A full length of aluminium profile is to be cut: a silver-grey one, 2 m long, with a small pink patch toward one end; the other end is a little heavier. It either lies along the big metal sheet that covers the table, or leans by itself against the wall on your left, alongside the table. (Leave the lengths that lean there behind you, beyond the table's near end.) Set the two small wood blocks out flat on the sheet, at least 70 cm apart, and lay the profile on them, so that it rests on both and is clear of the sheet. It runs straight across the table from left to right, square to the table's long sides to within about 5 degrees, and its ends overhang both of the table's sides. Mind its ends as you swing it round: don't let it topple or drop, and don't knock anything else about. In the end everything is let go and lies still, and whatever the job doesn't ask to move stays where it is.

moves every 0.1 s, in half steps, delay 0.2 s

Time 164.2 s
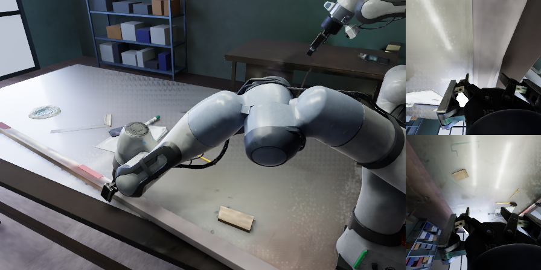C529 R619577581458588523449499414088e742534495 L424675463466591523444500417086e540567402

L505498497500502500460
L504500495500500500460
L504500495500500500460
L504500495500500500460
L504500495
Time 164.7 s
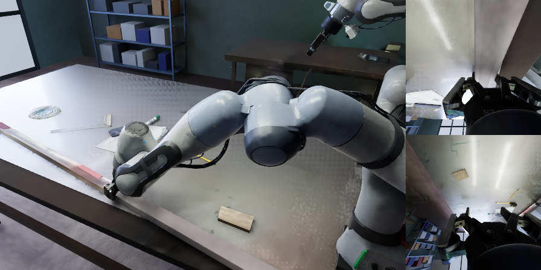C529 R619577581458588523449499414088e742534495 L424675463466591523444500417057e540567402

L503500496
hold
hold
hold
hold
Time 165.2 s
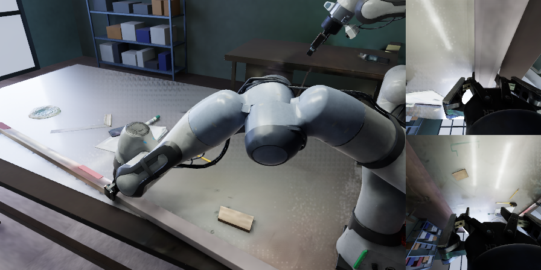C529 R619577581458588523449499414088e742534495 L425675463466591523444500417057e540566401

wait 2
L498496501
L498494501
L498480501
L498468501
L498444501
L496422502
L494400506
L491382509
L490388512
